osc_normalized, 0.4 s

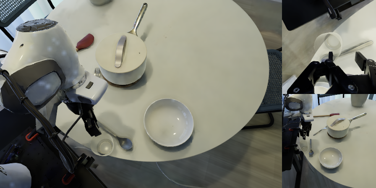R 307 -99 110, -13 -27 -96, 41 86 -30, 47. Camera 273 -321 671, 35 30 -89, 65 -76 0

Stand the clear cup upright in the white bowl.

[-0.027, -0.033, -0.157, 0.000, 0.000, 0.000, -0.11]
